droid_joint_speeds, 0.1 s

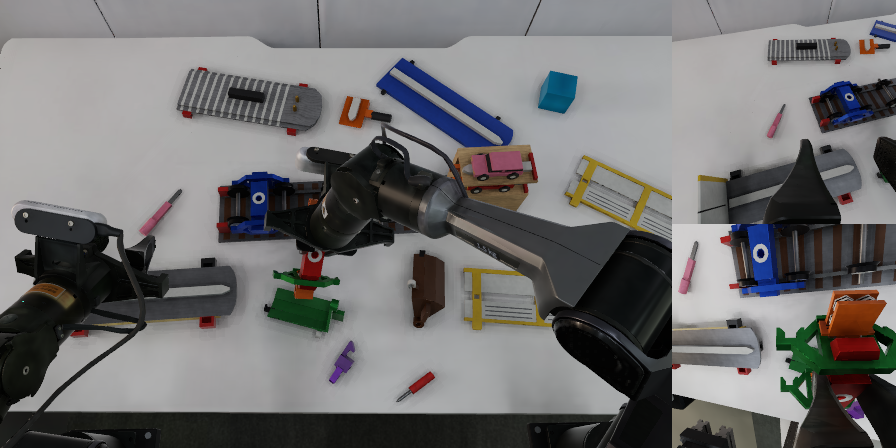R joints 47 113 -81 9 49 45, 271 32 144, 4 29 -96, -4 -96 -29, 26. L joints -9 47 -22 -8 20 9, 244 258 236, 74 -15 -65, -20 -98 1, 52. Camera 11 5 845, 38 0 -92, -2 -100 -1

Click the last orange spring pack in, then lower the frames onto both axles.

[0.02, -0.03, 0.01, -0.30, -0.02, -0.95, 1.00, -0.02, 0.03, 0.00, 0.01, -0.02, -0.01, 0.47]
